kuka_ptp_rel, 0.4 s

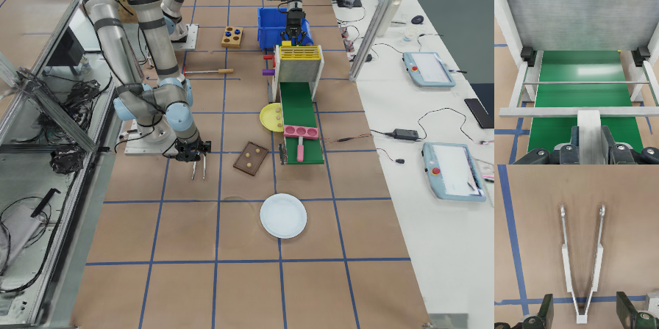R joints 20 -109 144 -116 -86 19, 222 -547 92, 0 17 -99, -100 2 0, 62. L joints -90 -125 -88 -58 45 93, 671 51 135, -1 -71 -70, -100 2 0, 24. Camera 427 -1124 998, 0 50 -87, 100 -1 -1

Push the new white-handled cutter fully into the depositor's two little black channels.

R: GRIP(61.8)
L: PTP_REL {A1 -0.31, A2 -0.09, A3 0.10, A4 0.30, A5 0.00, A6 -0.44}
L: GRIP(0.3)
